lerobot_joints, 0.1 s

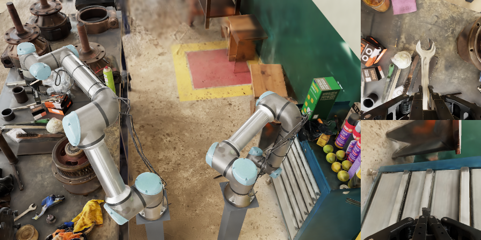R joints 36 -11 112 -71 106 -81, 352 -600 322, 27 -84 -48, 15 -45 88, 0. L joints 122 -63 58 -87 -82 -72, 497 727 991, -4 13 -99, -97 -24 1, 13. Camera -790 202 2138, 67 -10 -73, -15 -99 0
{"right_j1.pos": 36.2, "right_j2.pos": -11.4, "right_j3.pos": 112.4, "right_j4.pos": -71.4, "right_j5.pos": 106.0, "right_j6.pos": -81.3, "right_grip.pos": 0, "left_j1.pos": 121.7, "left_j2.pos": -63.3, "left_j3.pos": 58.3, "left_j4.pos": -86.9, "left_j5.pos": -82.3, "left_j6.pos": -71.5, "left_grip.pos": 15}

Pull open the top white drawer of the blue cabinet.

{"right_j1.pos": 36.0, "right_j2.pos": -13.5, "right_j3.pos": 113.8, "right_j4.pos": -72.7, "right_j5.pos": 105.0, "right_j6.pos": -81.6, "right_grip.pos": 0, "left_j1.pos": 121.7, "left_j2.pos": -63.3, "left_j3.pos": 58.3, "left_j4.pos": -86.9, "left_j5.pos": -82.3, "left_j6.pos": -71.5, "left_grip.pos": 0}
